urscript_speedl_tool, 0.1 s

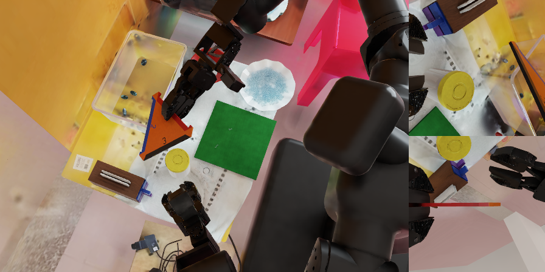R -92 1051 396, -57 48 -67, -61 -79 -6, 4. L -80 1179 215, -34 68 65, 85 -7 52, 28. Camera 1317, 0 95 31, 100 0 0

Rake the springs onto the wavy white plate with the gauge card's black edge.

speedl(in_tool([-0.003, -0.065, -0.069, -0.03, 0.10, -0.67]), a=5) # right
rq_move(255) # right
speedl(in_tool([0.003, 0.037, -0.033, -0.31, 0.05, 0.25]), a=5) # left
rq_move(167) # left
